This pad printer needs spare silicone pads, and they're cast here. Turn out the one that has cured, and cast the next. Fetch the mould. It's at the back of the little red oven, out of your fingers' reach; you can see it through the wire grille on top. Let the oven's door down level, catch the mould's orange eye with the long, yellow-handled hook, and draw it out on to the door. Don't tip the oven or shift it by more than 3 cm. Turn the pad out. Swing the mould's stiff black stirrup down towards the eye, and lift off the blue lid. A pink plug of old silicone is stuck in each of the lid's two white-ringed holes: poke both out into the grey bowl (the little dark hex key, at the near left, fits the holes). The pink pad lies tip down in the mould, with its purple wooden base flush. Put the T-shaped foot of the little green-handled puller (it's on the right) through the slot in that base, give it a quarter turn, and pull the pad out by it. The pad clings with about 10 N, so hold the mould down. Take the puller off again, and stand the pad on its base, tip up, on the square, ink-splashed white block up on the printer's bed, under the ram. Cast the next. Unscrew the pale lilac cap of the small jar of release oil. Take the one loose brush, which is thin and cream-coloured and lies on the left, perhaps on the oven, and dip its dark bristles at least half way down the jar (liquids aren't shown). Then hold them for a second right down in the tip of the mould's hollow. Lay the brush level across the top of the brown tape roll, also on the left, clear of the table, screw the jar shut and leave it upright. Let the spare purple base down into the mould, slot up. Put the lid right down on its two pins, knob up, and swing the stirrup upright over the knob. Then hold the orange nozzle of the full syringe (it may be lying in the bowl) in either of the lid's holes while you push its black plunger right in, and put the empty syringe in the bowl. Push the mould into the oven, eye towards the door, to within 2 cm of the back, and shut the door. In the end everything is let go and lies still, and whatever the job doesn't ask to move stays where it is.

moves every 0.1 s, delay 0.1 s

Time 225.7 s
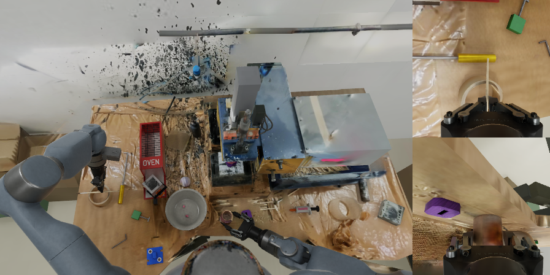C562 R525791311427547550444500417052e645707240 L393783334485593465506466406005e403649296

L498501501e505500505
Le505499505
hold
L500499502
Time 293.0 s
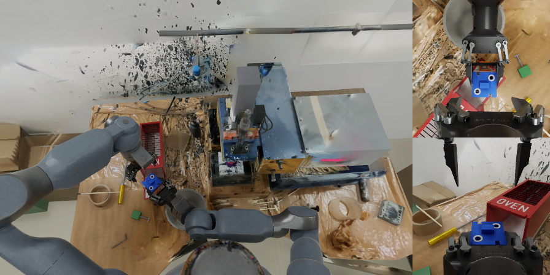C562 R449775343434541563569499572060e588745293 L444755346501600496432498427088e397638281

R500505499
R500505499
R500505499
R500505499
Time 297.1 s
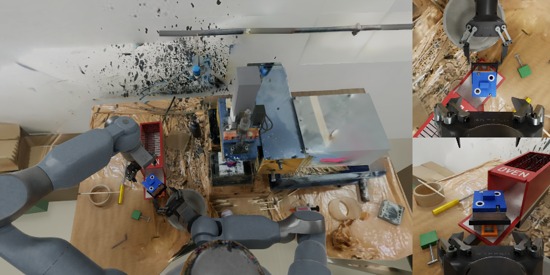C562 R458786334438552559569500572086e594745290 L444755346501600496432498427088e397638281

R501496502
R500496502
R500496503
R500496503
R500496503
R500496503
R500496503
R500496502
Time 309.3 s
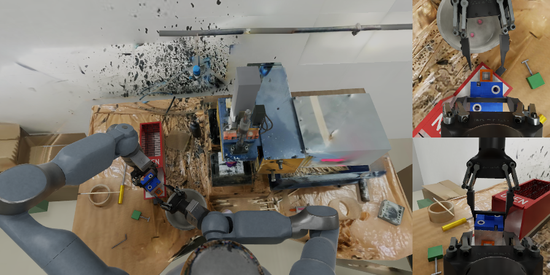C562 R458773334427539555560500580055e602738293 L446775344512598485429498430069e398649291

L500500502500518501490
L501500502500518501490
L500500502500518500490
L499500503501518500490
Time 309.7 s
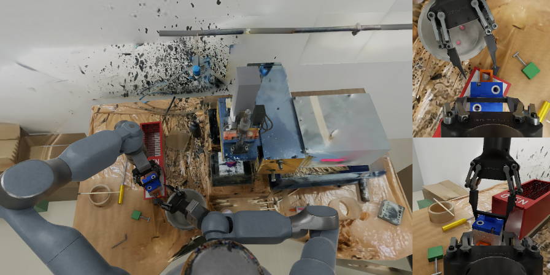C562 R458773334427539555560500580055e602738293 L447775344507598482412498452069e401649294

L500500503501518500490
L502500502500518500490
L501500503500518500490e500508504
L501499503501518500490e498509503
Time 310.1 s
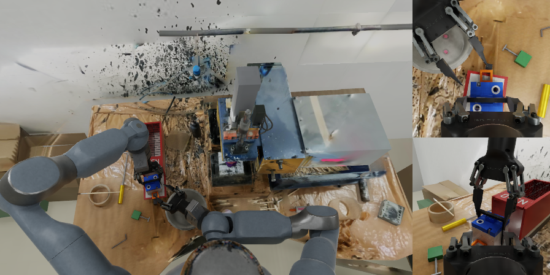C562 R458773334427539556560500580055e602738293 L448775345502598481402498479069e403650296

L499500502501509500490
hold
hold
hold
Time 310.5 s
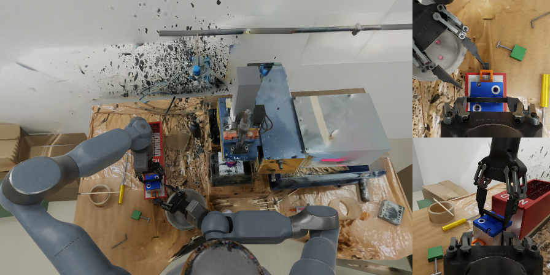C562 R458773334427539556560500580055e602738293 L448775345501598482401498487069e402652297

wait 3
L500499501500500500518
L500499501500500500518
L500499501500500500515
L499500500500500500505
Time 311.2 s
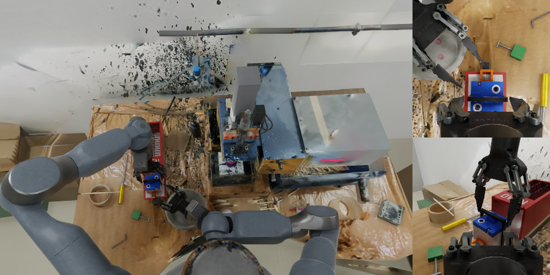C562 R458773334427539556560500580055e602738293 L448775346501598482401498487085e402651295

L499480500503500501500
L499460500506500501500
L501451501511501502500
L501454499514501502500
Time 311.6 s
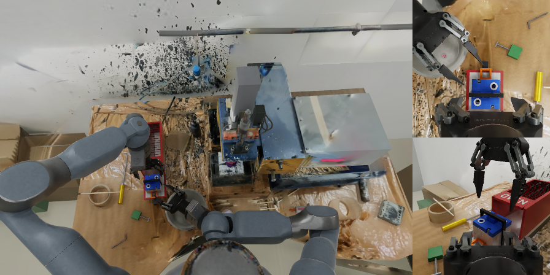C562 R458773334427539556560500580055e602738293 L448762347499600491401498486086e399646290

L502473496509501501500e484494475
L501493495e492503492
L500503496
L499503498
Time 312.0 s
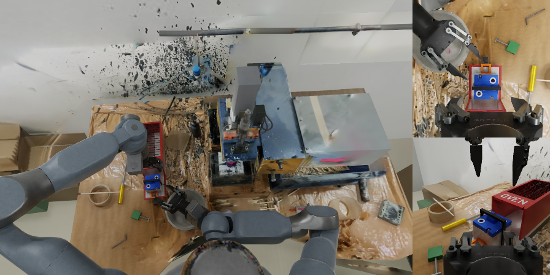C562 R458773334427539556560500580055e602738293 L448754346499600500401499487086e394643282

L499502499
hold
hold
R500498499e502500498
R503495498499499502500e507503492
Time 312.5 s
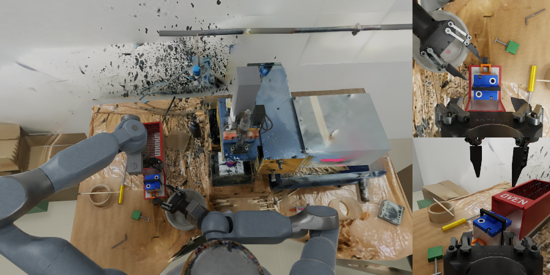C562 R458773335427539556560500580055e603739291 L448755346499600499401499487086e394643282

R507492495497497503500e515505482
R515491494496497503500e522506473
R520486493496497504500e526506466
R526485490495496504500e530504460
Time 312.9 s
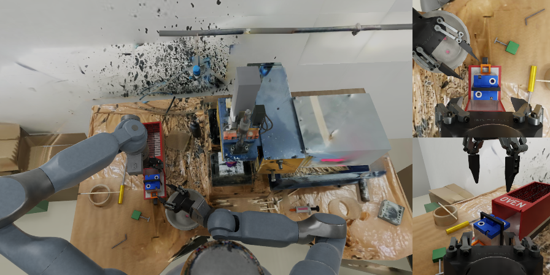C562 R463768332422537550556506583055e610740282 L448755346499600499401499487086e394643283

R533484489496495503500e533500455
R539485486497494501500e535495452
R544488481498493499500e535490451
R546490476498491496500e534484452
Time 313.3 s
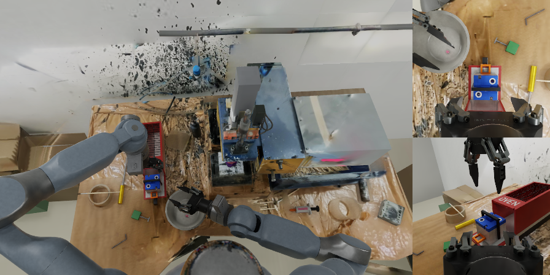C562 R478762327417538541548510587055e623738264 L448755346499600499401499487086e394643283

R546493470498490494500e532479456
R545493466499490493500e530474460
R543497460498489491500e527471464
R539498458498488490500e523470471
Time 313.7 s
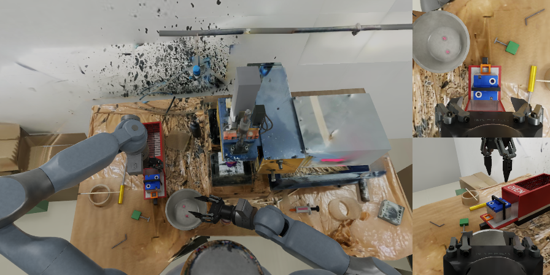C562 R496760312416548526534509594055e634728247 L448755346499600499401499487086e394643283

R534500459498488489500e519470478
R529500461497489490500e515473484
R523500466497491492500e512477487
R517501474498493494500e509482491
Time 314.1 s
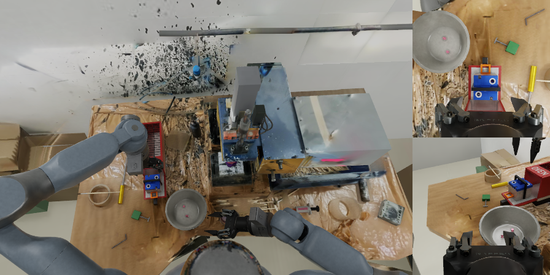C562 R508760297421560510520509598055e641718239 L448755346499600499401499487086e394643283

R510500484499496496500e505489495
R504500493e502495498
R500500497
R500501498
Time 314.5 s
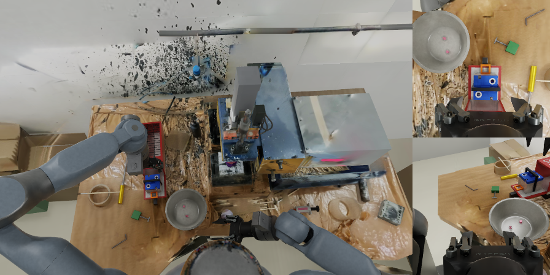C562 R510760293422563507517509598055e642714237 L448755346499600499401499487086e394643283

R500500498
R500500498
R500500498
R500501498
hold
R505504504e501497499
R521515517502500497500e504491497
R545530534504501492500e507483495
R568541544505500488500e509476495
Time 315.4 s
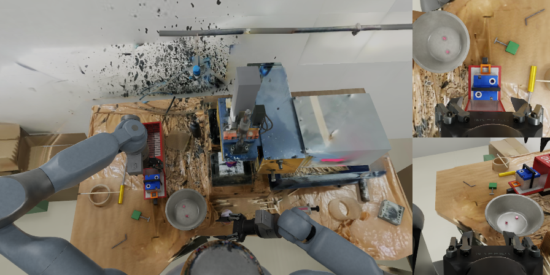C562 R519765299425566509516505599055e644710236 L448755346499600499401499487086e394643283

R590545549505498484500e509471496
R610544547505496480500e509468498
R623537542504494478500e508467501
R627528533501493477500e507468505
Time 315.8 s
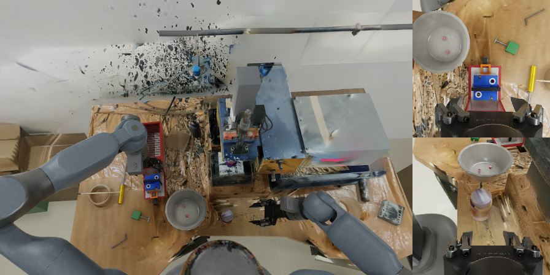C562 R561781315444583508507495600055e647699235 L448755346499600499401499487086e394643283

R622516525499493478500e505471508
R607505517497494480500e504476509
R583500511497495484500e502482508
R550498506498497491500e501489505
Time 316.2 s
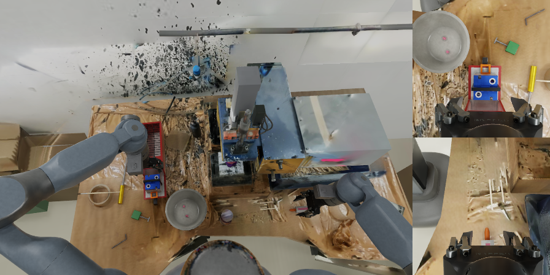C562 R604784322470595500494498600055e649689238 L448755346499600499401499487086e394643283

R520500502499500497500e500496502
R505501500
hold
hold
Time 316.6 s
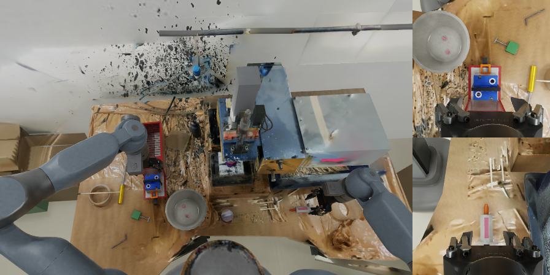C562 R609784322472596499494499600055e649686240 L448755346499600499401499487086e394643283

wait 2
R498508499500500500496
R495515499
R495516496
R497511497
R498509498
